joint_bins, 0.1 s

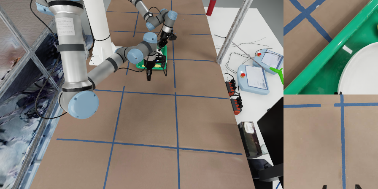R joints 44 -84 119 -91 119 57, 404 -371 160, 0 -1 -100, 0 -100 1, 47. L joints -37 -137 -68 -113 -135 -24, 473 70 45, -26 -26 -93, -66 -66 37, 3. Camera 435 -1116 982, -7 58 -81, 100 9 -2

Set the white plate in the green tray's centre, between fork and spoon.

128 128 128 128 128 128 135 128 128 129 127 128 128 0
